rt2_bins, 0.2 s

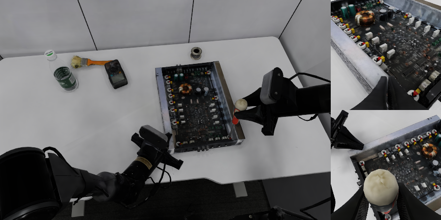R 270 -247 218, 30 68 -67, 92 -39 1, 28. L 272 -61 62, 72 -53 -45, -60 -80 0, 0. Camera 16 -33 700, 48 -4 -87, -9 -100 0

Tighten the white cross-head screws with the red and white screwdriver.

0 126 126 122 125 132 127 255 128 128 128 127 128 128 255
